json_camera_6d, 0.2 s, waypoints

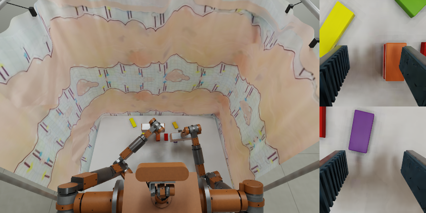R 144 240 1376, -4 34 94, 99 -10 8, 51. L -45 187 1408, -1 34 94, 100 -1 1, 48. Camera 1336, 1 -57 -82
{"right": {"position": [0.144, 0.240, 1.376], "rotation": [-0.120, -0.934, 0.335, 0.992, -0.099, 0.080], "gripper": 0.051}, "left": {"position": [-0.045, 0.187, 1.408], "rotation": [-0.017, -0.939, 0.344, 1.000, -0.014, 0.011], "gripper": 0.048}}

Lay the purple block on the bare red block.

{"right": {"position": [0.128, 0.221, 1.401], "rotation": [0.050, -0.940, 0.337, 0.999, 0.047, -0.018], "gripper": 0.052}, "left": {"position": [-0.095, 0.159, 1.409], "rotation": [-0.017, -0.942, 0.335, 1.000, -0.010, 0.024], "gripper": 0.047}}
